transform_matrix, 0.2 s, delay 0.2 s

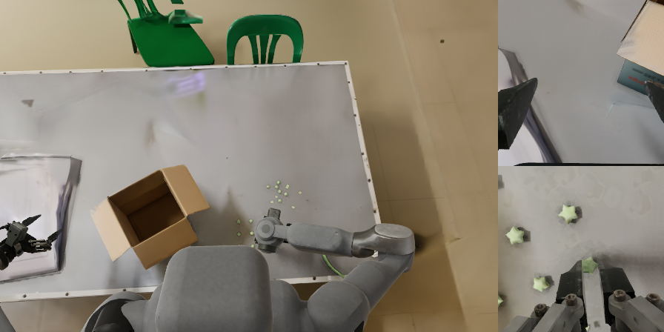R 291 -124 23, 9 -2 -100, -21 -98 0, 14. L 305 582 274, 71 -38 -59, -49 -87 -3, 88. Camera -1 -36 1453, 39 -1 -92, 0 -100 1
right matrix: 0.974 -0.208 0.086 0.291 -0.207 -0.978 -0.016 -0.124 0.088 -0.003 -0.996 0.023; gripper: 0.014
left matrix: 0.500 -0.489 0.715 0.305 -0.310 -0.872 -0.380 0.582 0.809 -0.032 -0.588 0.274; gripper: 0.088

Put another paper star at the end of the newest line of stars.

right matrix: 0.975 -0.206 0.085 0.288 -0.206 -0.978 -0.016 -0.123 0.087 -0.002 -0.996 0.020; gripper: 0.013
